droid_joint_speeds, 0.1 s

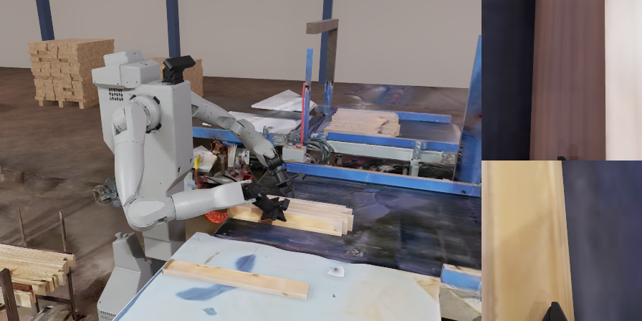R joints -29 -39 44 100 -107 -25 -44, 646 -99 22, 59 39 -71, -6 -85 -52, 0. L joints 46 46 -67 -100 120 16 -38, 642 71 34, 55 -45 -70, 1 -84 54, 0. Torso joints -217. Head -10 43. Camera 1030 -1666 877, -32 88 -34, 94 35 0

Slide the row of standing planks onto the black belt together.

[-0.04, 0.12, 0.05, -0.02, 0.02, 0.06, -0.10, 1.00, -0.01, 0.11, 0.02, -0.01, -0.01, 0.03, 0.09, 1.00, 0.000, 0.00, 0.00]
